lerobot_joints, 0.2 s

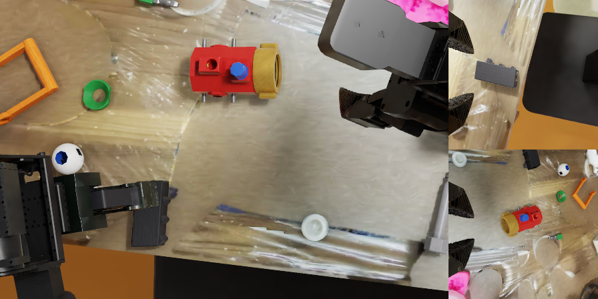R joints -87 -73 128 -131 -54 24 2, 282 -148 152, 18 53 -83, 94 -34 -1, 30. L joints -34 58 -94 -136 -65 7 -75, 157 119 91, 6 -6 -100, -17 98 -7, 57. Camera 146 -210 901, 8 25 -96, 2 -97 -25
{"right_j1.pos": -87.1, "right_j2.pos": -73.2, "right_j3.pos": 127.8, "right_j4.pos": -131.3, "right_j5.pos": -53.9, "right_j6.pos": 24.5, "right_j7.pos": 1.6, "right_grip.pos": 32, "left_j1.pos": -34.2, "left_j2.pos": 58.2, "left_j3.pos": -93.9, "left_j4.pos": -135.7, "left_j5.pos": -65.0, "left_j6.pos": 6.8, "left_j7.pos": -75.0, "left_grip.pos": 60}

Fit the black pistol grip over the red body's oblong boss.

{"right_j1.pos": -87.1, "right_j2.pos": -73.2, "right_j3.pos": 127.8, "right_j4.pos": -131.2, "right_j5.pos": -53.9, "right_j6.pos": 24.5, "right_j7.pos": 1.6, "right_grip.pos": 33, "left_j1.pos": -34.2, "left_j2.pos": 55.7, "left_j3.pos": -96.6, "left_j4.pos": -133.8, "left_j5.pos": -69.3, "left_j6.pos": 4.0, "left_j7.pos": -76.4, "left_grip.pos": 59}
